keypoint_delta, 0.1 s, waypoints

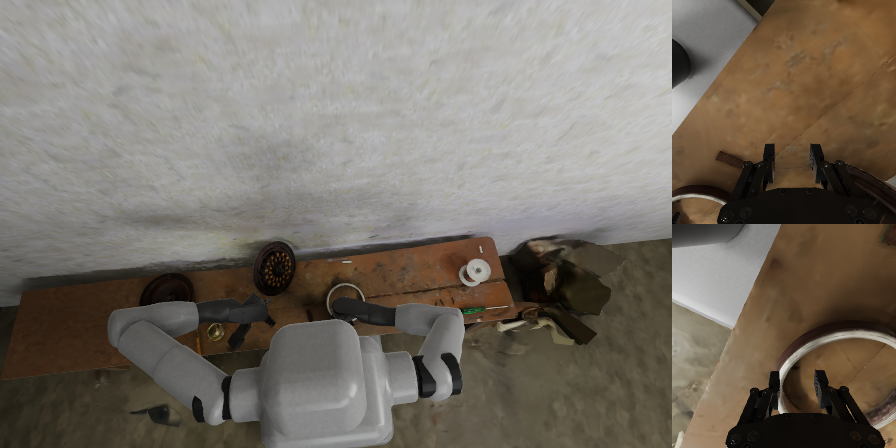R 20 1342 162, 2 100 2, -60 0 80, 33. L -275 1271 153, 0 100 0, -75 0 66, 33. Camera 1393, -1 92 39, 100 1 0

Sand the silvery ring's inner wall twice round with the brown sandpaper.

R459500506517500517487500499 L500500500495500502502500496
